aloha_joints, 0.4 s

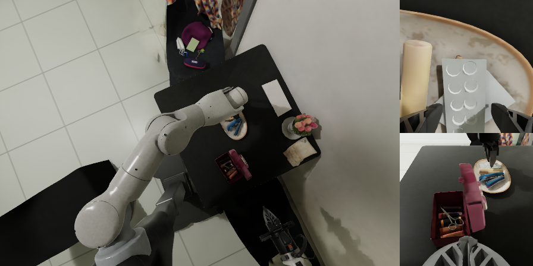R joints -52 -53 65 -80 14 16 84, 455 -98 206, 0 87 -50, 100 0 0, 0. L joints -1 -57 52 -41 42 -51 -6, 553 383 39, 13 5 -99, -14 99 3, 44. Camera 316 275 940, 4 6 -100, 91 -42 1
[-0.011, -0.995, 0.906, -0.711, 0.726, -0.885, -0.097, 0.54, -0.910, -0.924, 1.134, -1.389, 0.248, 0.287, 1.469, 0.00]

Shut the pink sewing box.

[-0.162, -0.956, 0.903, -0.862, 0.639, -0.942, -0.233, 0.00, -0.873, -0.868, 1.043, -1.389, 0.335, 0.272, 1.414, 0.00]
